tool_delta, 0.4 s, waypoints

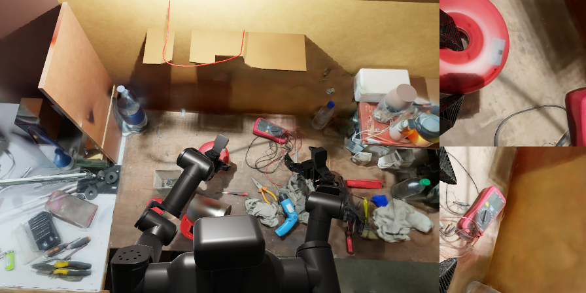R 333 1281 462, -25 57 78, 95 1 30, 95. L 18 1433 454, 25 91 34, 85 -4 -53, 61. Camera 1462, 1 94 35, 100 -1 0

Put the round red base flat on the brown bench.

L495493511502500501458
